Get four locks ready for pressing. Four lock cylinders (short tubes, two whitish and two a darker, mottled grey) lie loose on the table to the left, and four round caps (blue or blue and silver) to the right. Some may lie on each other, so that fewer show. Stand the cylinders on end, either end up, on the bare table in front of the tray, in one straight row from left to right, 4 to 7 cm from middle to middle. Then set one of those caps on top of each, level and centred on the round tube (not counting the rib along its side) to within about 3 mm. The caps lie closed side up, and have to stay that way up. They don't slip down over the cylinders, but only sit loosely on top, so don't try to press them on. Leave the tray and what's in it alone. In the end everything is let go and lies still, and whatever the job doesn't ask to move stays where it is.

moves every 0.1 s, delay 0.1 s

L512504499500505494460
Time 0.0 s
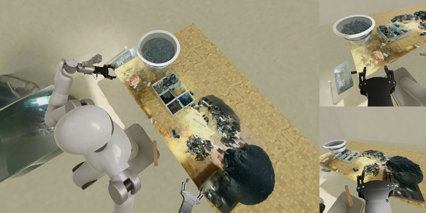C573 R541699216549526583586498449071e448734161 L421733386579558517521500402071e334727312

L525509499499510487460
L543515499497517478471
L557518498496523472490e513508540
L564519495495529476500e515496566
L564523494495532485500
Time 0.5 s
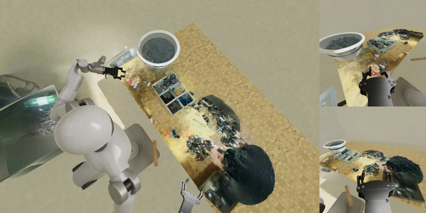C573 R541699216549526583586498449071e448734161 L441738384596527489490495401031e341731324

L558516491502534498500
L550512490509534508500e546464586
L536507489517530517500e538445573
L525509488524527523500e536439559
L513505488529522525500
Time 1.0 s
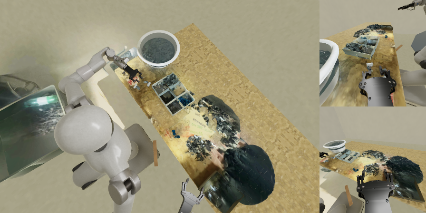C573 R541699216549526583586498449071e448734161 L465747377572539442438499422031e359718361

L506504488532518526500e525451528
L501498488532515523500
L497499488531512522500
L493498489531509521500
L490498490532507521500
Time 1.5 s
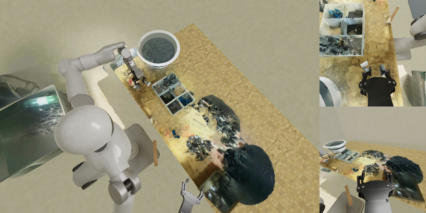C573 R541699216549526583586498449071e448734161 L466752371530587461419502441031e371695374

L487499490534504524500e535440508
L484499491536501527500e553429504
L484500497536497526500e563431498
L488498501531496521500e567442489
L495499501519497513500
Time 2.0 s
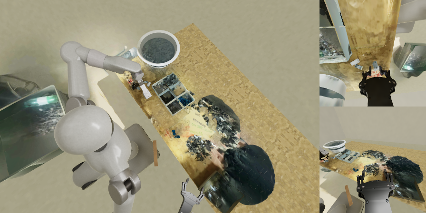C573 R541699216549526583586498449071e448734161 L459753367488598514419499441031e391669376

L498500501512497509500
L499500501506498504500
hold
Le501495498
Le502495498
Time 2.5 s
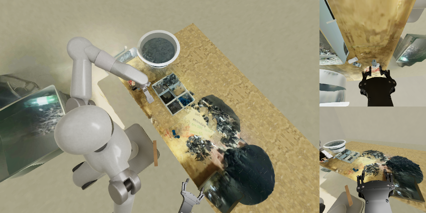C573 R541699216549526583586498449071e448734161 L458753367478593528421500438031e405661373

hold
hold
hold
hold
hold
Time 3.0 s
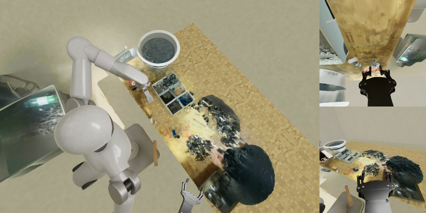C573 R541699216549526583586498449071e448734161 L458753367478593529421500438031e405660372

hold
L500506500500501500500
L500512500500502500500
L499515499
L499514499e507498498
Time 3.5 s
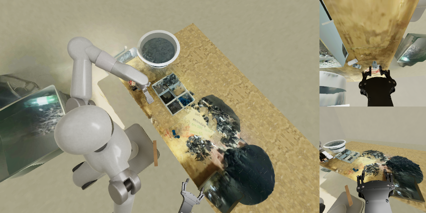C573 R541699216549526583586498449071e448734161 L458756367478593529420500440031e406661373

L499510500e507493496
L500504502
L500502501500500500469
L500501501500500500469
L500500501500499500482
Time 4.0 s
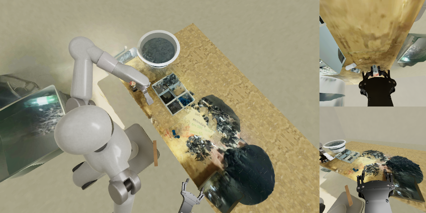C573 R541699216549526583586498449071e448734161 L458760367478593529420500440016e408660372

L500500501500499500488
L501500501500500500488
L500500501500500500488
L500492500
L500483500
L511479486490499491490e477491499
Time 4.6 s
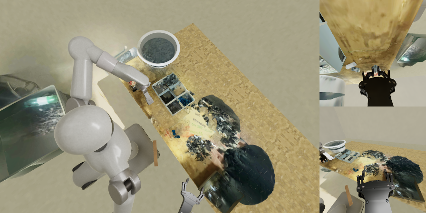C573 R541699216549526583586498449071e448734161 L458758367478593529420500440013e406660372

L521480471480498482490e458506506
L532480459473497474490
L539482447468497470490
L541488444466498468490
L540494445466499468490
